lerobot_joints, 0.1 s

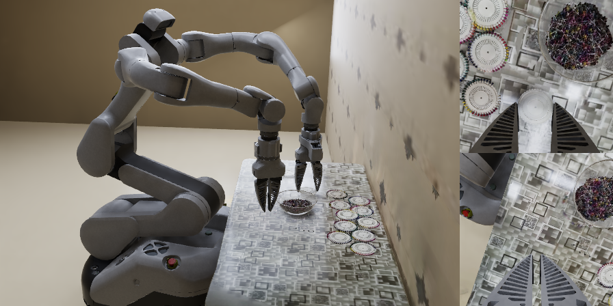R joints 46 -50 -112 -114 5 -27 70, 460 -160 98, 0 0 -100, 82 57 0, 13. L joints -46 32 121 -83 -69 60 -27, 523 190 30, 0 1 -100, -89 -46 0, 66. Base. Camera 866 -1612 834, -32 88 -34, 94 35 0
{"right_j1.pos": 45.9, "right_j2.pos": -50.4, "right_j3.pos": -112.0, "right_j4.pos": -113.8, "right_j5.pos": 5.5, "right_j6.pos": -26.9, "right_j7.pos": 70.4, "right_grip.pos": 10, "left_j1.pos": -46.5, "left_j2.pos": 31.5, "left_j3.pos": 120.9, "left_j4.pos": -83.2, "left_j5.pos": -69.3, "left_j6.pos": 60.3, "left_j7.pos": -26.7, "left_grip.pos": 55, "forward.pos": 0.0, "left.pos": 0.0, "turn_left.pos": 0.0}

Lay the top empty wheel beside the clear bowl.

{"right_j1.pos": 45.9, "right_j2.pos": -50.4, "right_j3.pos": -112.0, "right_j4.pos": -113.8, "right_j5.pos": 5.5, "right_j6.pos": -26.9, "right_j7.pos": 70.4, "right_grip.pos": 11, "left_j1.pos": -46.1, "left_j2.pos": 31.5, "left_j3.pos": 120.9, "left_j4.pos": -83.1, "left_j5.pos": -69.4, "left_j6.pos": 60.3, "left_j7.pos": -26.5, "left_grip.pos": 53, "forward.pos": -0.2, "left.pos": 0.1, "turn_left.pos": 0.0}
